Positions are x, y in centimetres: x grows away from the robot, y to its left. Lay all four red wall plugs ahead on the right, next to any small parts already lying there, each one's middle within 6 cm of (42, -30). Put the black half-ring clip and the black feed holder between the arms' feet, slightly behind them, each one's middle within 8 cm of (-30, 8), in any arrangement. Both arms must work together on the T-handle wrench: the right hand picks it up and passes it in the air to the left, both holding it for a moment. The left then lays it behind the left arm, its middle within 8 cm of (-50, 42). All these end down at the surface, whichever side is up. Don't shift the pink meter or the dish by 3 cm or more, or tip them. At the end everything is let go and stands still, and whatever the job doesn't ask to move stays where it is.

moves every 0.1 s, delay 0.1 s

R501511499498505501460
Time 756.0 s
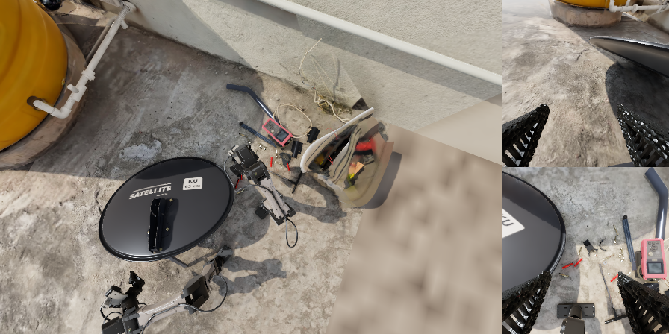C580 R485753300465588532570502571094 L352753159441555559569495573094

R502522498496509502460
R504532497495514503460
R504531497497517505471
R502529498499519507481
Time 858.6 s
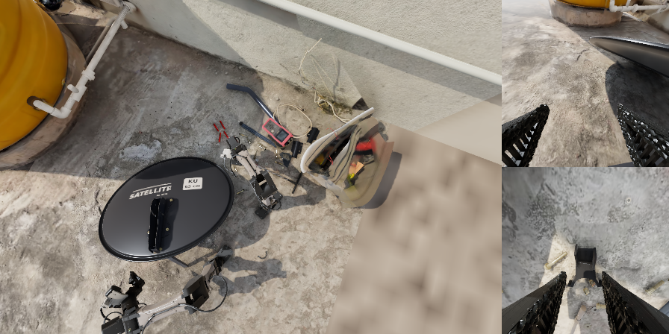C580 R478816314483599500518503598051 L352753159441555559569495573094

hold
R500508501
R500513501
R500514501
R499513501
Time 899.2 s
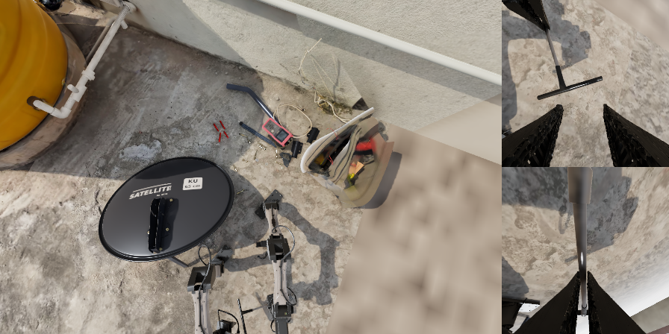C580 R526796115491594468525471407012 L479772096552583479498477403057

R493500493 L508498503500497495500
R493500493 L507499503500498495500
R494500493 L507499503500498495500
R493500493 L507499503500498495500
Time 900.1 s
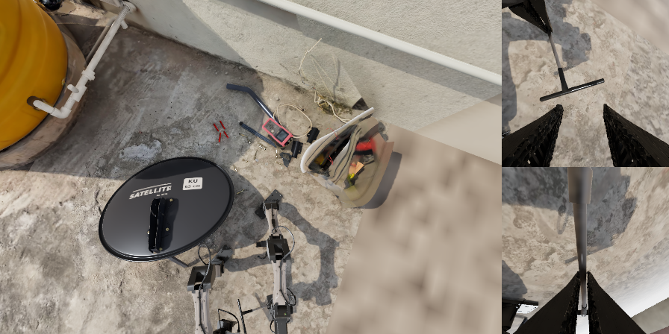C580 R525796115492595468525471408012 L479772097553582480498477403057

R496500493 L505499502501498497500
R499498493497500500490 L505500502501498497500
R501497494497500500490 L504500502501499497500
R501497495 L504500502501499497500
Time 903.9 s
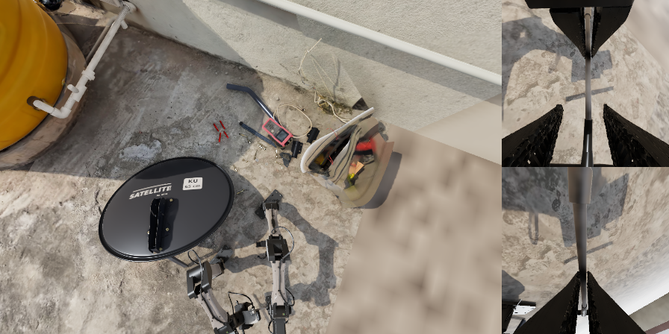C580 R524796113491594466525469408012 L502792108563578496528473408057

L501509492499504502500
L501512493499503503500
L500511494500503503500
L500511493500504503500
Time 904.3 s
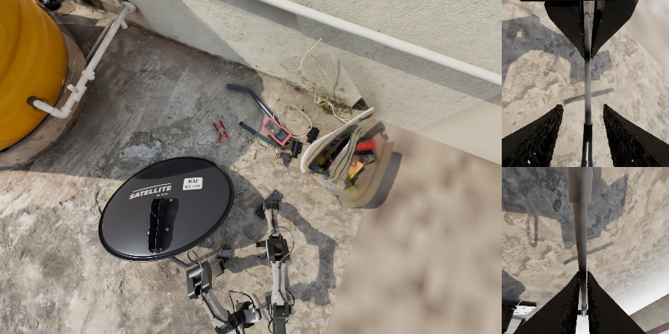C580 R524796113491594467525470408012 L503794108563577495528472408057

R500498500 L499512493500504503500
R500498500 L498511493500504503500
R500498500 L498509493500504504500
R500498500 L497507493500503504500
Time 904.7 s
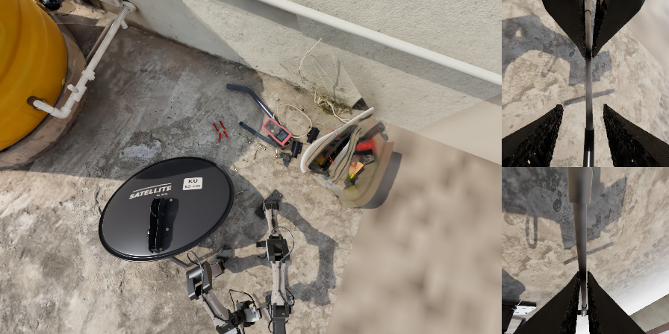C580 R524796113491594467525470408012 L503796108564577495527472408057

L497506493500503504500
R500498500 L496506493500503504500
R500498500 L496505493499503503500
R500498500 L496505493499503503500
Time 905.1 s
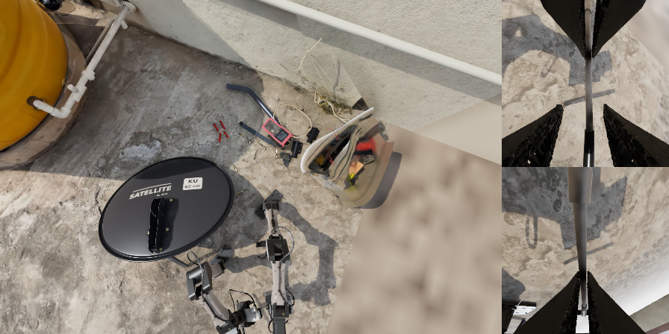C580 R524796113491594467525470408012 L504796108564577495528472408057

R500498500 L496505493499503504500
L496505493500503504500
R500498500 L496505493500503504500
R499498500 L496505493500503504500
L496505493500503503500
L496505493499503503500
L497503494499503503500
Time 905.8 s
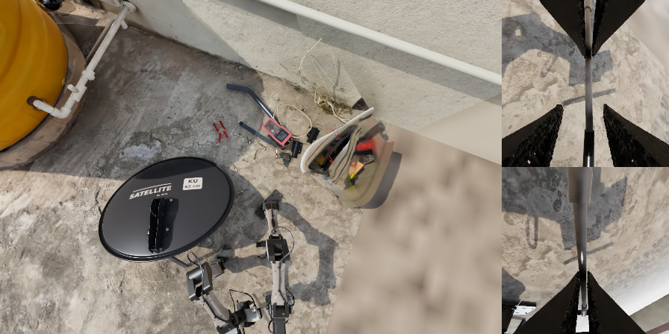C580 R524796113491594467525470408012 L504796108563577496528472408057

L497503494499503503500
L497502495499503502500
L497502495500503502500
L498502495500503502500
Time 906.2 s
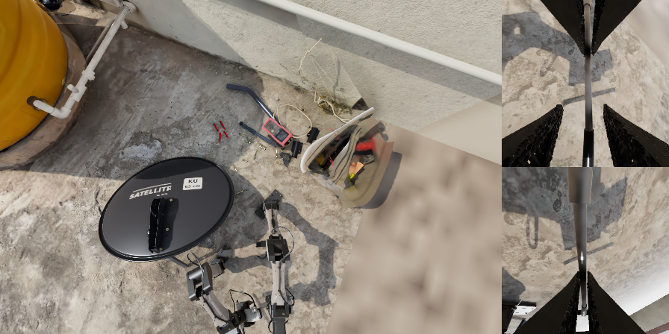C580 R524796113491594467525470408012 L503797108562578495527472408057

L498502495500503502500
L498502495500502502500
L498502495499502502500
L498502495499502502500
L498502495499502502500
L498502495499502502500
L498502495499502502500
L498502496
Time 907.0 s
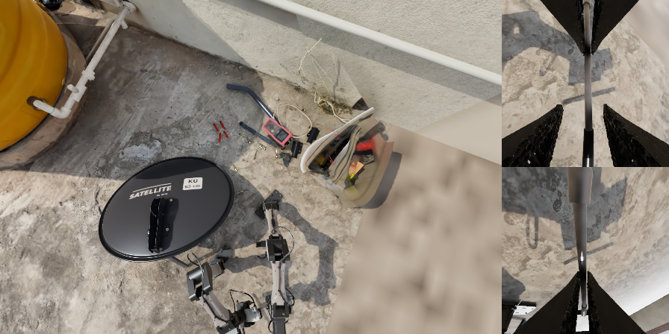C580 R524796113491594467525470408012 L503797108562578494527472408057

L499501497
L499500498
hold
hold
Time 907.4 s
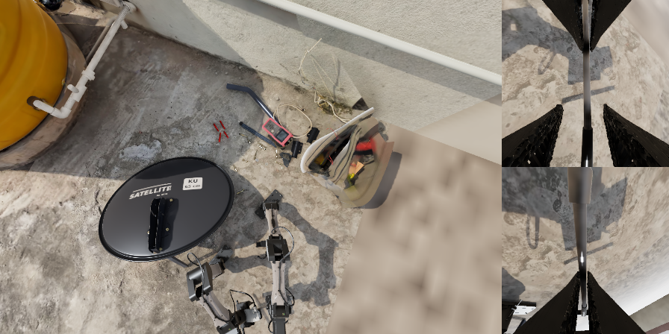C580 R524796113491594466525469408012 L503797107561579493526472408057

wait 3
L500502497
L501504494
L501504493
L501502494500500499460
L501499496499500499460
L501497497499500499463
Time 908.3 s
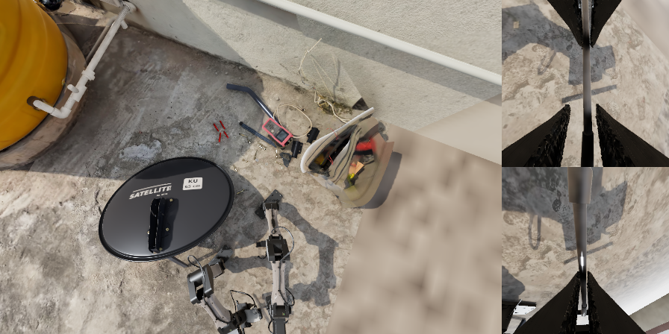C580 R524796113491594466525469408012 L503799106560580495527474407027

L501497498499500499482
L500498499500500499489
L500498499500500499489
L500498499500500499489
L500498499
L500498499
L500498499
L500498499
L500498499
L500498499
L500498499
L500498500
L501498500
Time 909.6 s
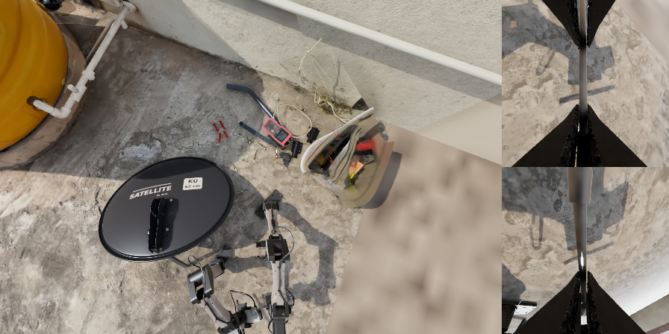C580 R524796113491594467525470408012 L503799106561579494526472408012

L501498500
L501498500
L501498500
L501498500
L501498500
L501498500
hold
L501498500
R500500500500500500529
R500500500500500500529
R500501501501500500522
R500507504 L502497501
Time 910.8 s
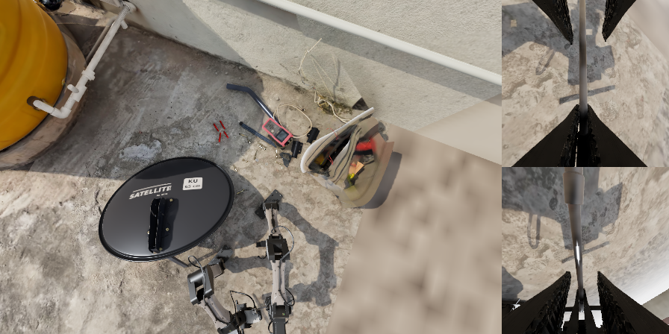C580 R523794112491593464525467409039 L503799105560579494526473407012

R500513505504500500500 L502497501
R500514506505500500500 L503497501
R500514506505500500500 L503497501
R500514506505500500500 L503497501
R502504510505500500500 L503497501
R504494515505500500500 L503497501
R508482520503500500500 L502497501
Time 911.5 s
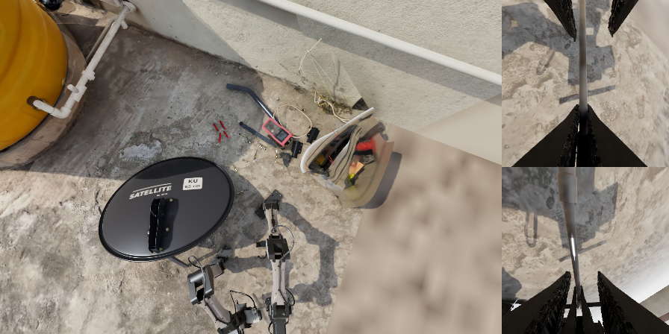C580 R523792111491592462525465410039 L503799105560580494525474407012

R512473526503500499500 L502497500
R514478527504500499500 L501497500
R519486532504500498500 L499498495501500500490
R521495537504500498500 L496498490502500501490
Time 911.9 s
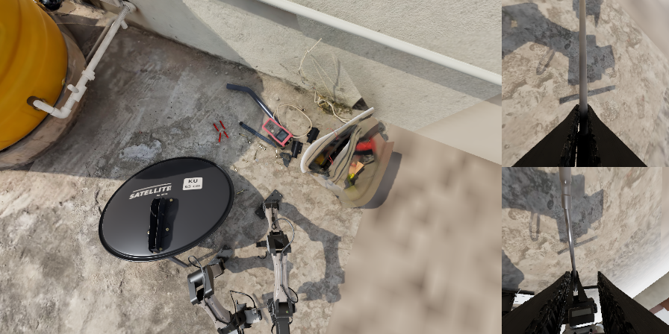C580 R526778114492589455526458413039 L503799105560580494525474407012

R520504537505501498500 L496499488503500501490
R516510531505501498500 L489503482507500503490
R512515524504502498500 L483505478510500504490
R508522519505502498500 L477507472513500503490
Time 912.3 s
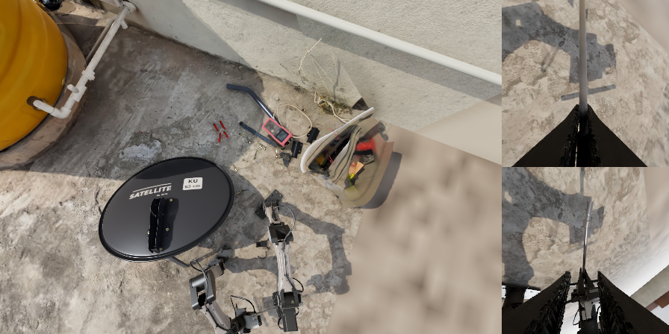C580 R532771125494588453527456414039 L501799099559581496523478405012

R507522515505502498500 L473509474515500503490
R507520511504502498500 L475510482516498502490
R506520509504502499500 L475514488516497500490
R506521509505501499500 L474516491517497499490
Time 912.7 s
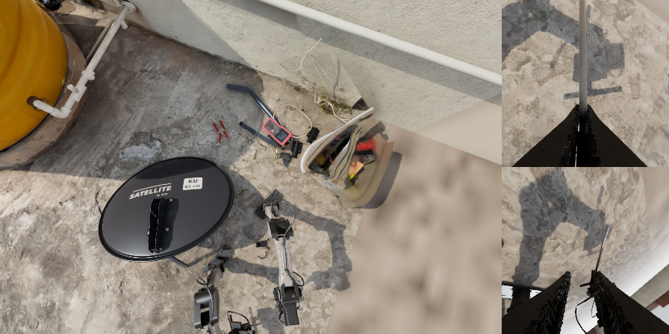C580 R533771129495588452526455415039 L493801085556583501518489402012

R505521509505501499500 L474518492518498498490
R504522507505501499500 L482526500515498498490
R503522506506501499500 L491531510511497498490
R503521504506501499500 L497532518509496498490
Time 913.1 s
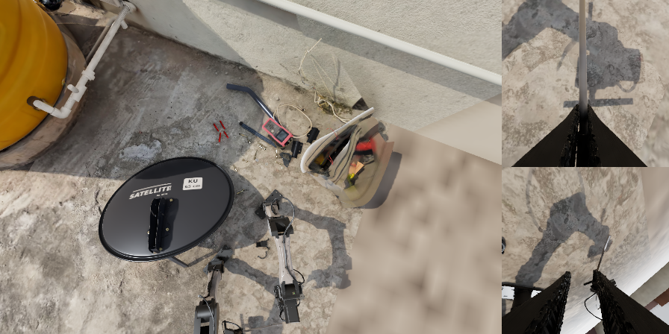C580 R534771130495587451526454415039 L485807077556582509516500401012

R503521504506501499500 L499529517507496497490
R503521504506501499500 L500529515506497498490
R503521504506501499500 L500526513505497498490
R503521504506501499500 L500523513505498498490
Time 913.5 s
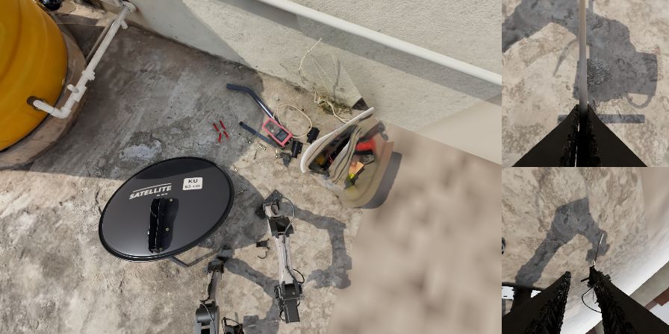C580 R534771130495587451526454415039 L485814078556582513518503402012

R503521504506501499500 L500519513505498498490
R503519504506501499500 L500518514505498498490
R503515502505501500500 L500517515505498498490
R502512501504500500500 L500518516505498498490
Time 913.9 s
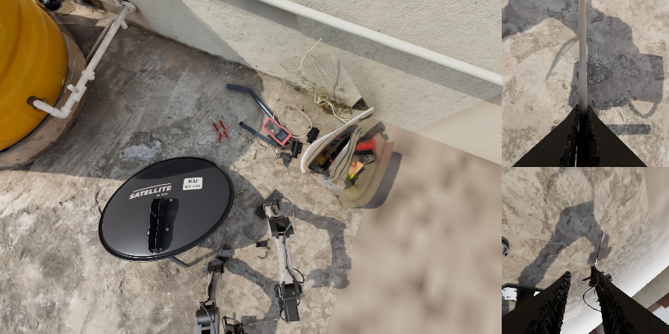C580 R534773131495588453525455414039 L485818077556582512518502402012

R501512501504500500500 L500517516506498498490
R500512501504500500500 L500517516506498498490
R501512501504500500500 L500517516506498498490
R501512501504500500500 L500515517506498498490
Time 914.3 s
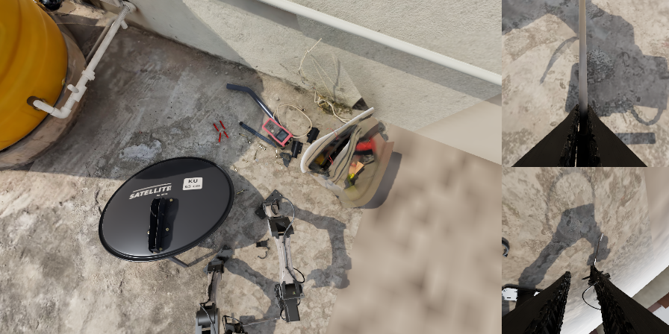C580 R534773131495588453525455414039 L485820077556582512518502402012

R500512501504500500500 L500513517506498498490
R500512501504500500500 L500511517506498498490
R500512501504500500500 L500510517506498498490
R500512501504500500500 L500510517506498498490
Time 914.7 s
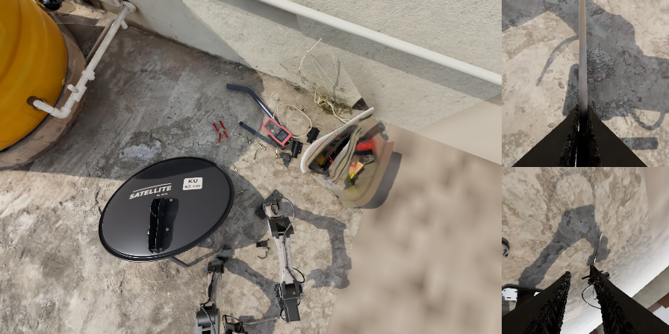C580 R534773131495588453524455414039 L485821077556582512519502402012

R500512501504500500500 L499508515506499499490
R500511501504500500500 L499504510504500499490
R500511500503500500500 L499501507
R500510501503500500500 L499501507
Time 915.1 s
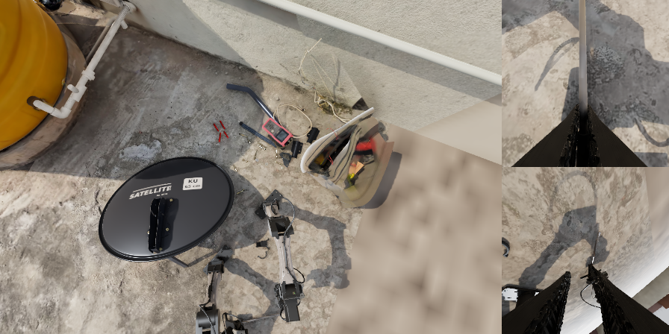C580 R534774131495588453525456414039 L485823080557581515520505402012

R500508501 L499501506
R500506499 L499501506
R500505499 L499501506
R500505499 L499501506
R500505499 L499501506
R500505499 L499501506
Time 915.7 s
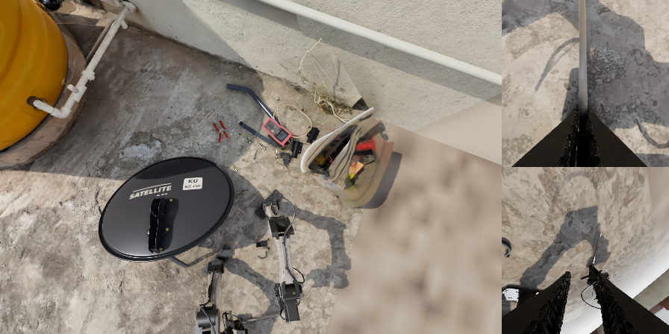C580 R534775131495589454525457413039 L485823080557581515520505402012

R500505499 L499500505
R500505499 L499500503
R500503500 L500499503
R500503500 L500499503
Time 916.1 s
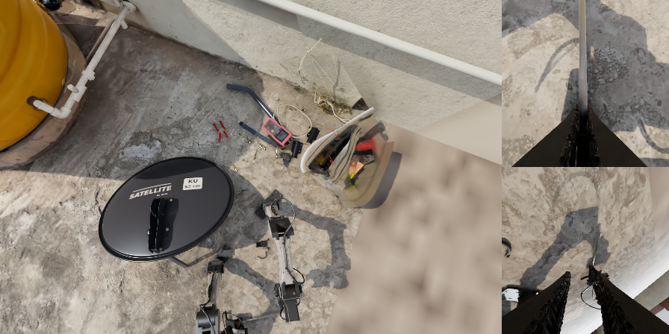C580 R534775131495589455525457413039 L485824081557580516519506402012

R500503500 L500499502
R500503500 L500499503
R500503500 L500499503
R500503500 L500499502
R500503500 L499499502
R500503500 L500499502
L500499502
L500499502
L500499502
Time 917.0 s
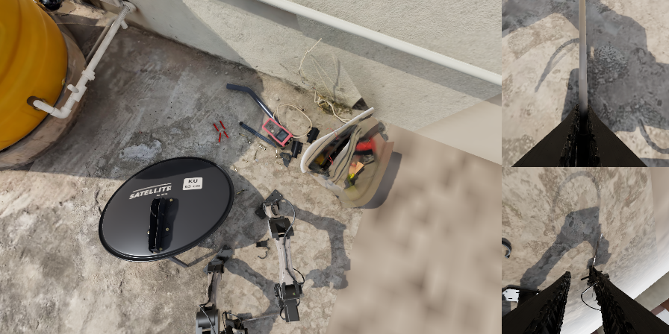C580 R534776131495589455525458413039 L485824081558580516519506402012

L500499502
L500499502501499500529
L500499502501499500529
L499500502501499501521
L497501502
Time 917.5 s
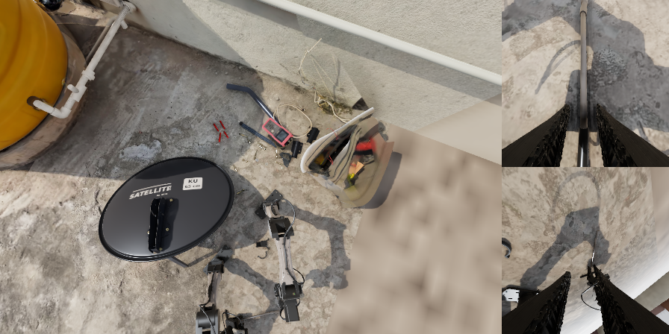C580 R534776131495589455525458413039 L486823081559579516520505402039

L496502502501500503500
L496502502501500503500
L496491502501500503500
L496480502501500503500
L495464503501500503500
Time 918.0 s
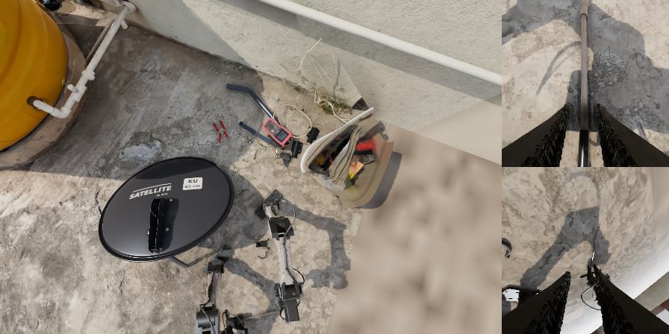C580 R534776131495589455525458413039 L486823081560578517520506402039

L495449501499500503500
L491440509496500503500
L488440518496501502500
L487458523497501502500
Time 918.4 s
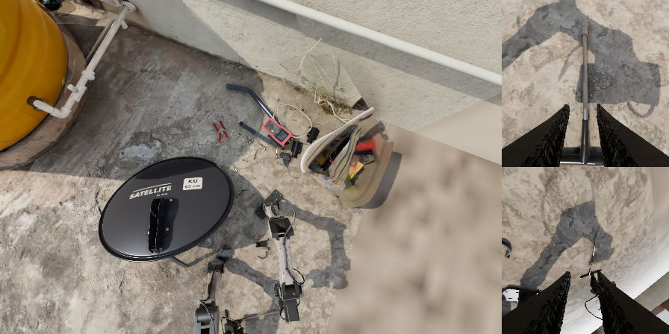C580 R534776131495589455525458413039 L485810082560578515519505402039

L489476520
L491492518500500503500
L492499517501500503500
L492498513
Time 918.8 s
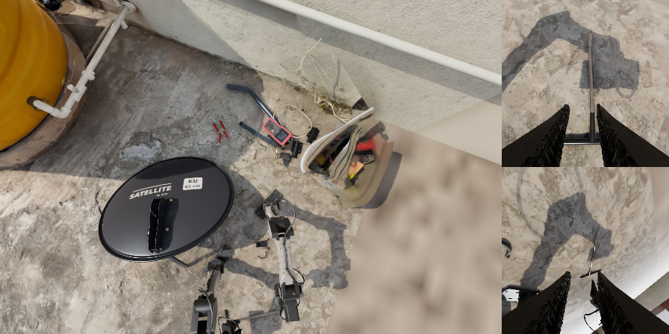C580 R534776131495589455525458413039 L483802086561578513518502402039

L492495511498500502500
L493495510497500502500
L494496509498500503500
L495497506498500503500
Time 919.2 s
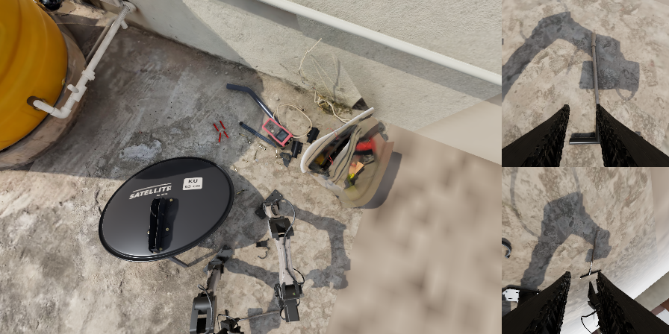C580 R534776131495589455525458413039 L482802089562578512518502402039

L495498503498500503500
L495498503498500503500
L496498503498500503500
L496498503498500503500
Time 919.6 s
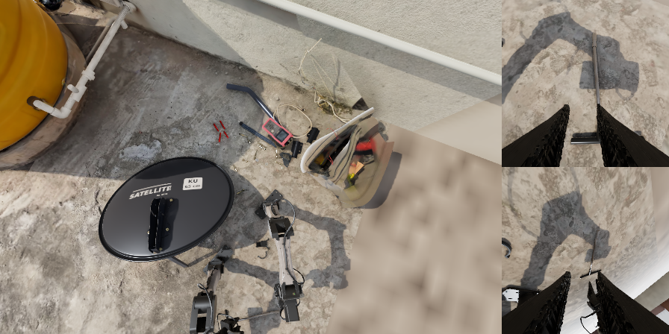C580 R534776131495589455525458413039 L482801089562577512517502402039

L496498502498500503500
L496497502497500503500
L496497502497500503500
L496497502497500503500
L496498501498500503500
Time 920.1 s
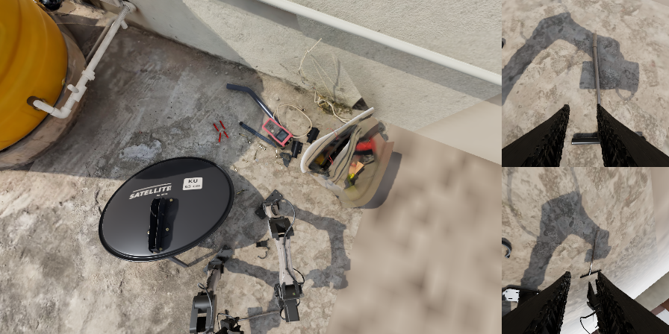C580 R534776131495589455525458413039 L482801090562577512517502402039

L496498501498500503500
L496499501498500503500
L496499501498500504500
L496500501498500504500
L496500500498500503500
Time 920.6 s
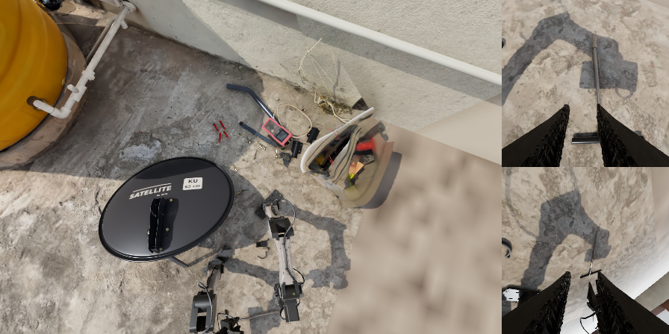C580 R534776131495589455525458413039 L482801090562577512517501402039

L496501500499500503500
L496501500499500504500
L496501500499500504500
L496501500499500504500
L496501500499500503500
L496501500499500503500
L496501500499500503500
L496501500499500503500
L496501500499500503500
L496501500499500503500
L496501500499500503500
L497501500
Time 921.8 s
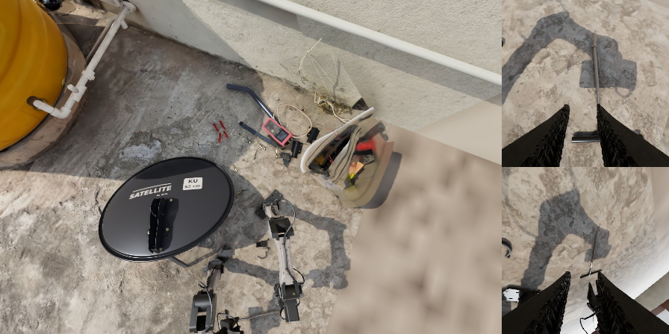C580 R534776131495589455525458413039 L482801090562578511518500402039

L498501500
hold
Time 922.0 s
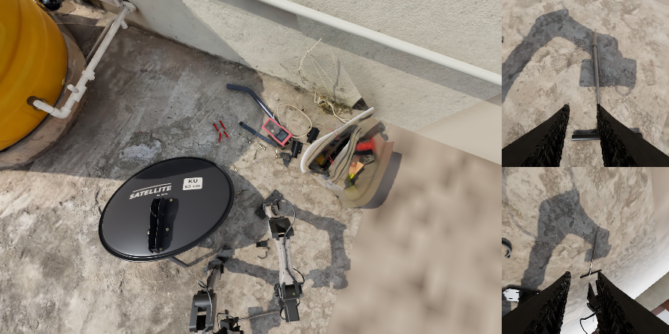C580 R534776131495589455525458413039 L481801090561579511518500402039

done
